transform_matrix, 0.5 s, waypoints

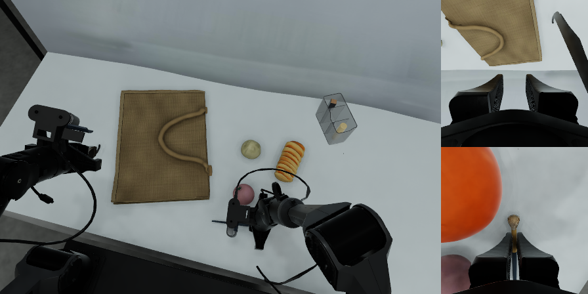R 221 -94 13, -1 9 -100, -100 -10 0, 6. L 227 302 312, 59 -1 -81, 0 100 -1, 27. Camera 25 -40 909, 42 10 -90, 23 -97 0
right matrix: 0.099 -0.995 -0.008 0.221 -0.991 -0.100 0.094 -0.094 -0.095 -0.001 -0.996 0.013; gripper: 0.006
left matrix: -0.809 -0.001 0.587 0.227 -0.007 1.000 -0.007 0.302 -0.587 -0.010 -0.809 0.312; gripper: 0.027

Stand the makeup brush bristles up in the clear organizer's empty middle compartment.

right matrix: 0.111 -0.992 0.057 0.225 -0.986 -0.102 0.135 -0.099 -0.128 -0.071 -0.989 0.049; gripper: 0.000
left matrix: -0.812 0.002 0.583 0.226 -0.006 1.000 -0.012 0.302 -0.583 -0.013 -0.812 0.311; gripper: 0.028
